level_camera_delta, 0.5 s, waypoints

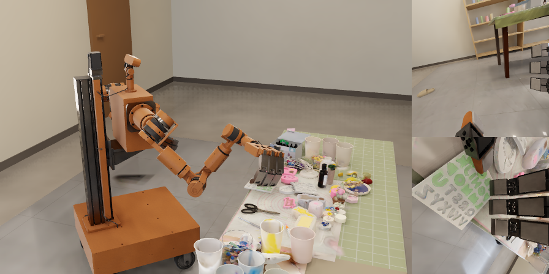R 276 834 1709, -8 100 -5, 55 9 83, 28, tips -134 -57 128, -127 -89 126, -105 -117 124, -83 -142 111. L -235 1078 2910, 85 36 38, 49 -31 -81, 121, tips -132 37 143, -216 178 107, -192 209 105, -161 233 94. Base. Camera 860, 0 34 94, 100 0 0

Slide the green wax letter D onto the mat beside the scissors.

R501502501499498500499t500501501i500500500r501501500 L500499500500500500500t500500500i500500500m501499501r501499501
